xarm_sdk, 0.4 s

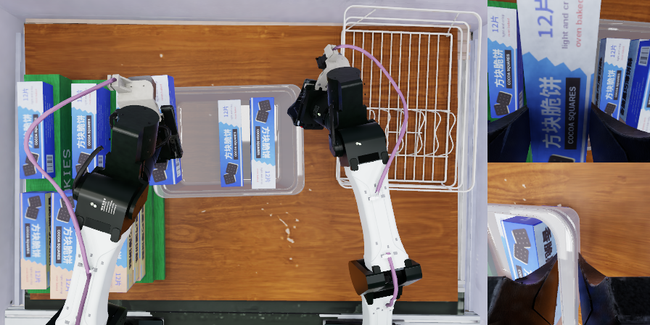R 562 -110 109, 44 40 -81, 3 -90 -42, 17. L 497 170 225, 57 -2 -82, 7 -99 8, 51. Camera 452 8 971, -2 0 -100, 2 -100 0
right.set_servo_cartesian([561.9, -109.5, 109.3, -152.2, -24.4, -10.1])
right.set_gripper_position(170)
left.set_servo_cartesian([497.5, 169.7, 224.8, 174.7, -34.5, 7.3])
left.set_gripper_position(511)

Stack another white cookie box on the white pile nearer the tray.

right.set_servo_cartesian([560.7, -110.4, 106.2, -153.2, -24.0, -10.2])
right.set_gripper_position(0)
left.set_servo_cartesian([505.3, 242.6, 200.0, 180.2, -30.2, 1.8])
left.set_gripper_position(110)
